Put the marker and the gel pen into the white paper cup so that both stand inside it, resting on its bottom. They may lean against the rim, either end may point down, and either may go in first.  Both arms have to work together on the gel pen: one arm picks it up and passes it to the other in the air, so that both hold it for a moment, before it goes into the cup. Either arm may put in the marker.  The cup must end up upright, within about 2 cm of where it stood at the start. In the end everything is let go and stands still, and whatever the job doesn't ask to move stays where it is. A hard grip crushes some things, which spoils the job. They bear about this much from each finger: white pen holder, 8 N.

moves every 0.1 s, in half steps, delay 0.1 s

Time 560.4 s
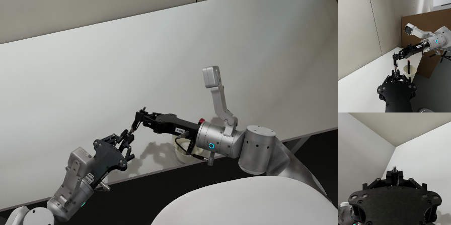C568 R481720339409520536463422449010e596724258 L477728330562512578578500438011e413705203

R498502499500500500490
R498502499500500500490
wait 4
L500500500500500500535
L498500499500500500535
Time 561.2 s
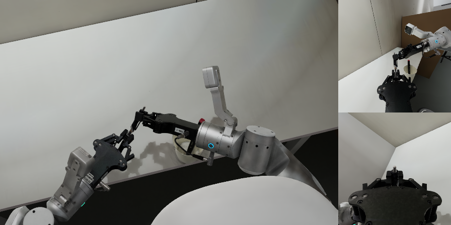C568 R481720339409520537463422449010e596724258 L477728330562512578578500438016e413705203

L496498495500500500532
R503500499503498499490 L493494491500500500514
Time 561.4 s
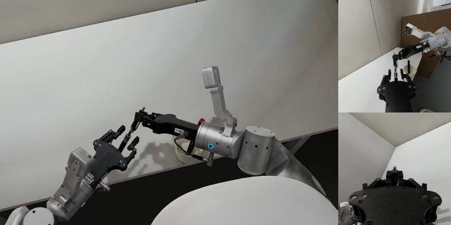C568 R481721338409520537463422449010e596724258 L477728330562512578578500438044e413705203

R509498496516494493490 L482486480500500500519
R519498495526492487490 L473478468500500500515
